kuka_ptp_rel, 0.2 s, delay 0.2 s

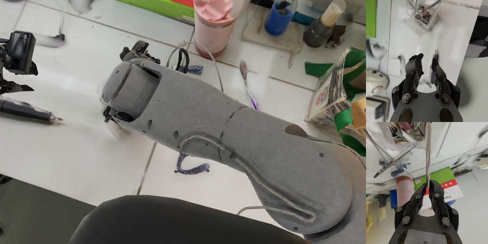R joints 11 -112 -40 -62 -71 -38 25, 463 186 109, 51 21 -84, 15 93 33, 7. L joints -49 -47 107 -93 39 -26 43, 337 377 149, 10 -56 -82, -98 -18 0, 20. Camera 187 16 1004, 18 6 -98, 29 -96 0

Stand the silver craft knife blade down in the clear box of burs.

R: PTP_REL {A1 -0.87, A2 -0.13, A3 0.20, A4 -0.12, A5 -0.12, A6 -0.04, A7 1.17}
R: GRIP(0.0)
L: GRIP(20.3)
